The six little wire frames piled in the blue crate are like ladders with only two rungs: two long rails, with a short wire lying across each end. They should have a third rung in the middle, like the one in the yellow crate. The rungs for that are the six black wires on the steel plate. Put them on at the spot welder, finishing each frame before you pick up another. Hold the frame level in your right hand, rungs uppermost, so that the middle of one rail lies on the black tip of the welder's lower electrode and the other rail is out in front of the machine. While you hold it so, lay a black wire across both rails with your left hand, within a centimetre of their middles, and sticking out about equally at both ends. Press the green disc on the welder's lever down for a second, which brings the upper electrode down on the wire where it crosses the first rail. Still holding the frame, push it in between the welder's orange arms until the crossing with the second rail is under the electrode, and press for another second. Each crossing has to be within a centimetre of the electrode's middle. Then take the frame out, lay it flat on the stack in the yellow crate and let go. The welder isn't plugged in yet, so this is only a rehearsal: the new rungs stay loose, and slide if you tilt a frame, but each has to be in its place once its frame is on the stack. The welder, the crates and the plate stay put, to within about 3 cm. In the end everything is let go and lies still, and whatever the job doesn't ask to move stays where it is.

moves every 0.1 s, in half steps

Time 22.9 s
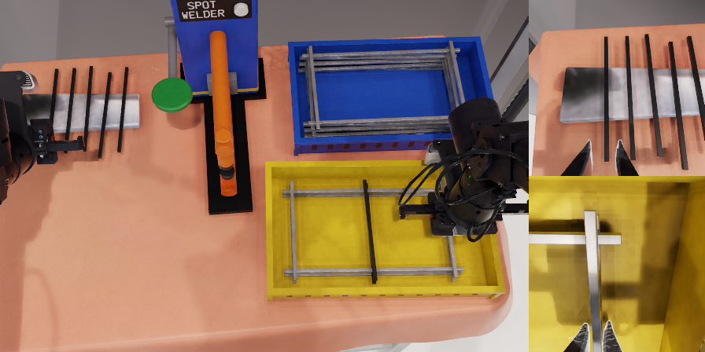C566 R566711326502600498600498503014 L419698361500570571600499501016

R503500497500500500513
R504498499
hold
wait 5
R500486500
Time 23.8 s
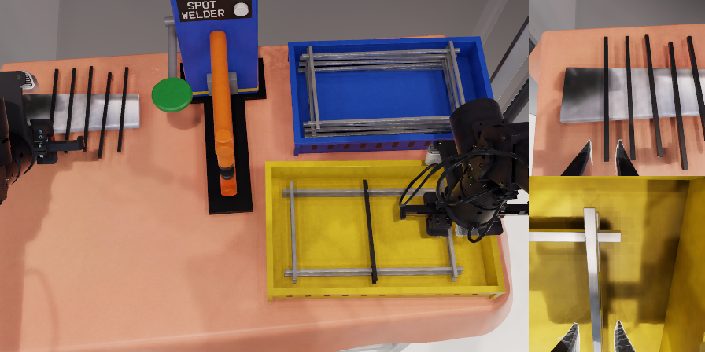C566 R566711325501600498600499502022 L419698361500570571600499501016

R500474500
R499440501
R499416501
R504418516
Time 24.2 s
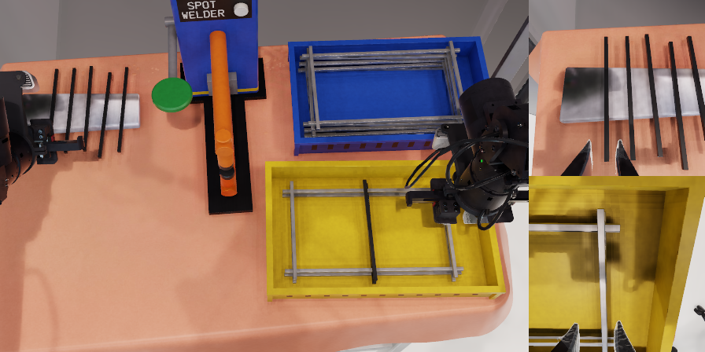C566 R566699327501600500600499502022 L419698361500570571600499501016

R509436528
R517464562
R521484592
R526494610500498500500
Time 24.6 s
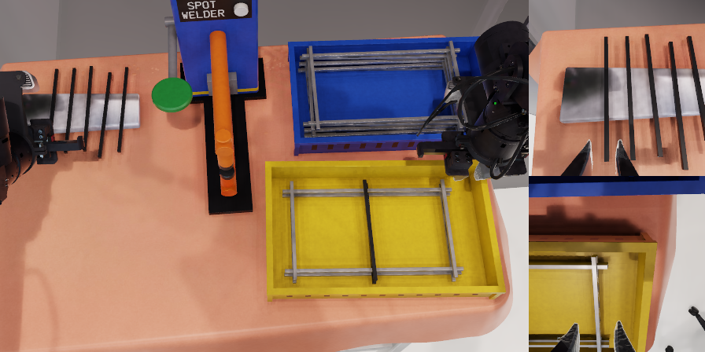C566 R569692341502600499600498502022 L419698361500570571600499501016

R526492616
R526490619
R524490617
R523492605499498499500
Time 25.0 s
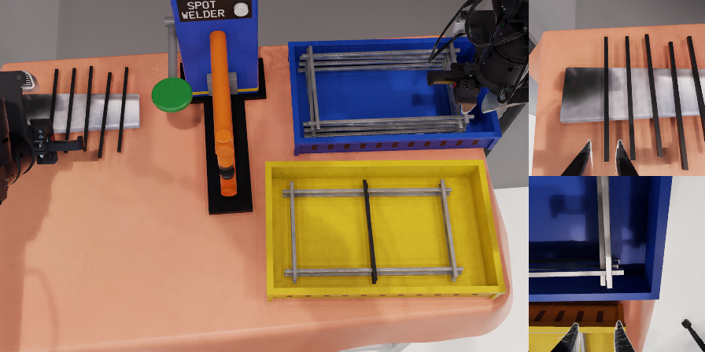C566 R575690366502600501600498503022 L419698361500570571600499501016

R523494593
R516496564
R510500535
R503500511
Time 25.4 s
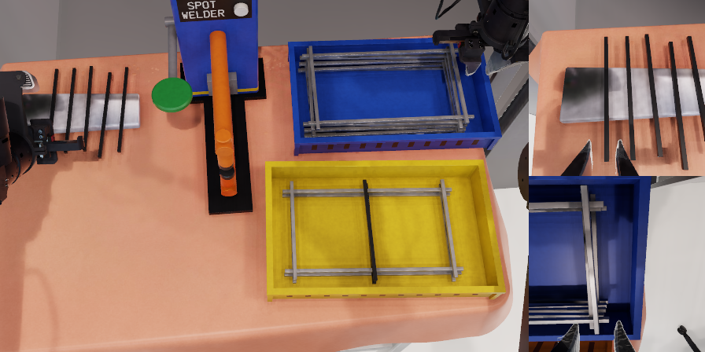C566 R577689378502600501600498503022 L419698361500570571600499501016

hold
hold
hold
hold
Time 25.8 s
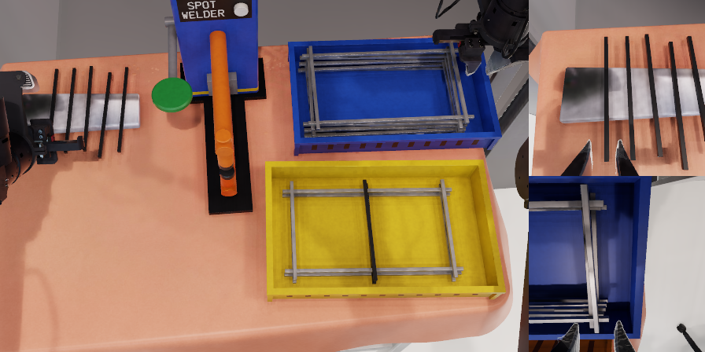C566 R577689378502600500600498503022 L419698361500570571600499501016

R499508504 L500508506
R496514507 L499514510
R492528517500498500500 L499536521
R487540527 L497554528
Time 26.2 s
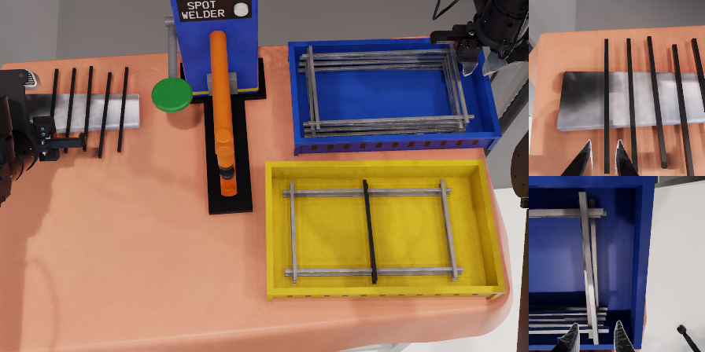C566 R577693380502600499600498504022 L418702364500570572600499501016

R486548523 L499558527
R489546514500498500500 L499550524
R496536510 L500540514
R499532507 L499536504
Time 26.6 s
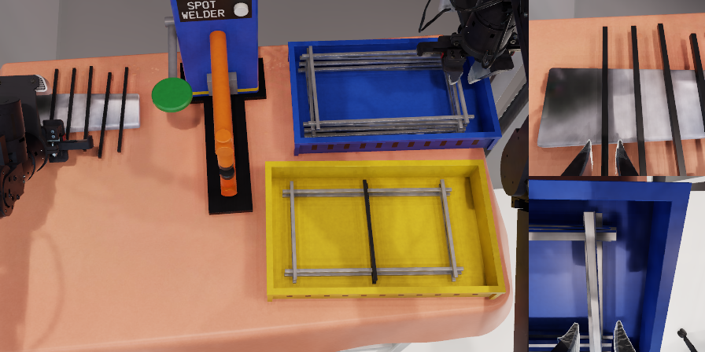C566 R575701382502600498600498505022 L418710367500570571600499501016

R500520506 L500528500
R499506507 L500524497
R499494507 L500516497
R500488506 L501510496
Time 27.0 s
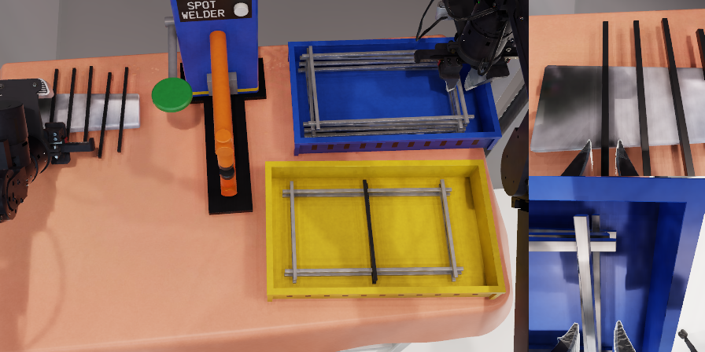C566 R575705382502600497600498505022 L418713368500569572600499501016

R499486504503500500478 L500508494497500500485
R499486504503500500478 L500506494497500500485
R500488503503500500491 L501508493
R500492500 L500506494
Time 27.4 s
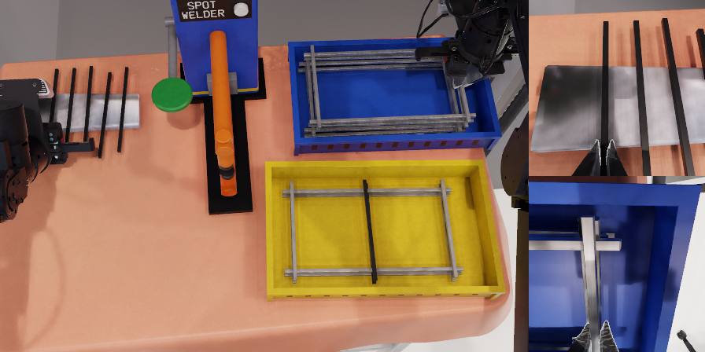C566 R575704382503600498600498505005 L418713368500569572600499501005

R499494501 L500506494
R499494501 L500508494
R499494501 L500506494
R500494503 L501506496
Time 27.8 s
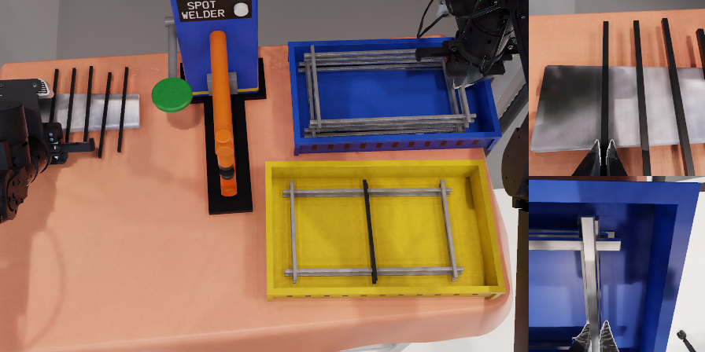C566 R575704382503600498600497505005 L418713368500569572600499501005

R499496501 L501506496
L501506496
L501504496
L501504496
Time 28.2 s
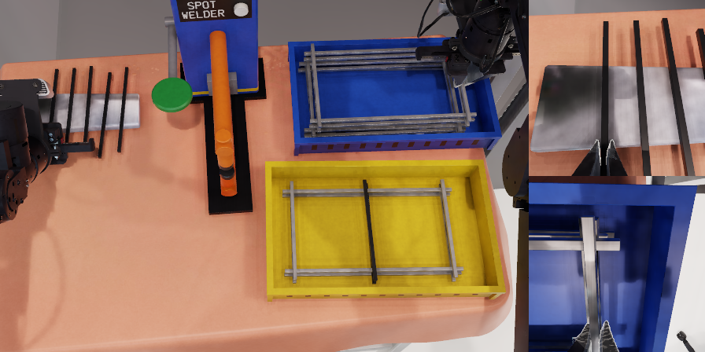C566 R575703382503600499600497505005 L418713368500569572600499501005

L501504496
L500504497
L500504497
L500504497
L500504497
L500504497
L500504497
L500504497
R500494500 L501496499
R500490500 L500490500
R500464494 L500470500
R500444489 L501450501
